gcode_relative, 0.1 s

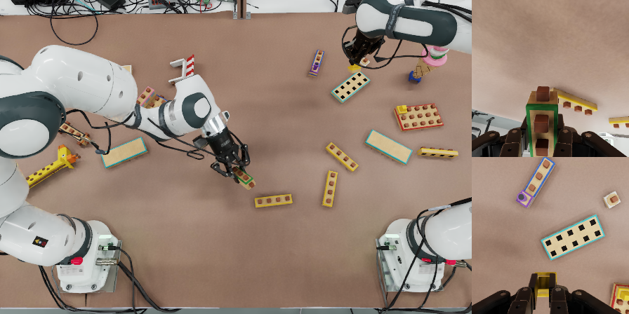R 564 -367 211, -6 0 -100, 24 -97 -1, 17. L 198 20 95, -62 -43 -66, 63 -77 -8, 32. Camera -89 23 1038, 35 1 -94, 0 -100 -1

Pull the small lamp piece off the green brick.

T1 G91 G1 X2.7 Y-3.7 Z-1.1 A0.0 B-0.3 C-0.5 S0.0
T2 G91 G1 X-0.9 Y8.3 Z-5.4 A0.6 B-2.0 C-1.4 S0.0
